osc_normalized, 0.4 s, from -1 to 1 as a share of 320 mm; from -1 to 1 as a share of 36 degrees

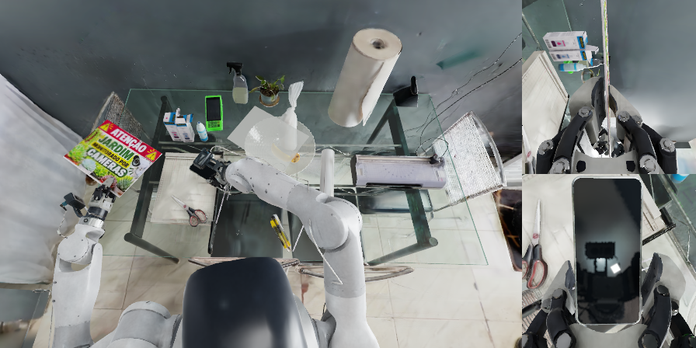R 528 162 158, 37 58 -72, 86 -50 4, 81. L 449 496 249, 100 -9 -2, 2 -1 100, 2. Camera 77 -32 1069, 45 1 -90, 3 -100 0

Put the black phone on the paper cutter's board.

[-0.019, 0.090, -0.065, 0.000, 0.000, 0.000, 0.36, 0.000, 0.000, 0.000, 0.000, 0.000, 0.000, 1.00]
